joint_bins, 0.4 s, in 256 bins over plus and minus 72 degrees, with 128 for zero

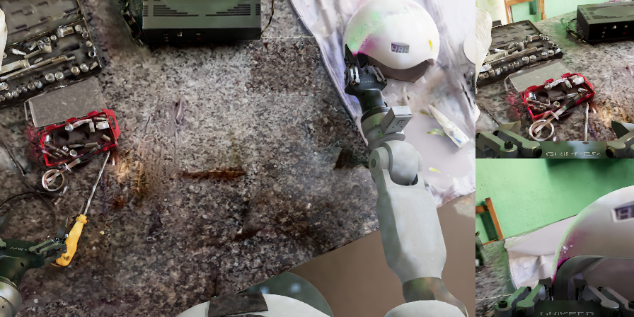R joints -70 71 28 78 33 1 -9, 605 -322 31, 98 9 -21, 3 -96 -27, 22. L joints 129 -71 -75 -136 -27 31 32, 295 343 165, 77 -22 -60, -27 -96 0, 102. Camera 95 -2 1256, 23 -3 -97, -12 -99 0

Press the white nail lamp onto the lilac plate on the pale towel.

128 128 128 128 128 128 128 130 128 128 128 128 128 128 128 255
